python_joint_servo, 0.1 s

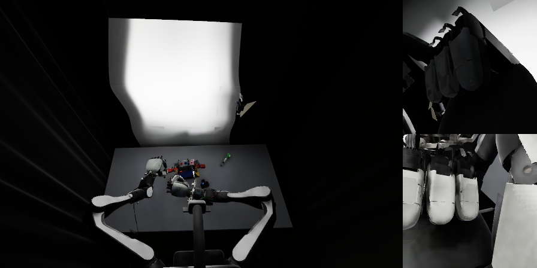R joints -36 -81 57 -20 30 -125, 418 103 160, 60 35 -72, 13 -93 -34, 0, tips 32 86 71, 32 61 75, 25 75 10, 40 75 -2, 55 74 -17. L joints 47 -62 65 136 52 -110, 516 180 115, 29 -84 -45, 94 17 30, 0, tips 35 -85 65, 34 -58 66, 16 -73 11, 30 -72 -4, 44 -72 -18. Camera -43 -9 1192, 62 -3 -79, -2 -100 3
right.servo_j([-0.629, -1.412, 0.990, -0.350, 0.521, -2.174])
right.gripper.move(0.000)
right.move_thumb(0.032, 0.086, 0.071)
right.move_index(0.032, 0.061, 0.075)
right.move_middle(0.025, 0.075, 0.010)
right.move_ring(0.040, 0.075, -0.002)
right.move_little(0.055, 0.074, -0.017)
left.servo_j([0.824, -1.080, 1.131, 2.372, 0.907, -1.912])
left.gripper.move(0.000)
left.move_thumb(0.035, -0.085, 0.065)
left.move_index(0.034, -0.058, 0.066)
left.move_middle(0.016, -0.073, 0.011)
left.move_ring(0.030, -0.072, -0.004)
left.move_little(0.044, -0.072, -0.018)

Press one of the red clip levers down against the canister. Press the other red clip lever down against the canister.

right.servo_j([-0.594, -1.350, 0.954, -0.192, 0.513, -2.159])
left.servo_j([0.808, -1.113, 1.156, 2.345, 0.914, -1.913])
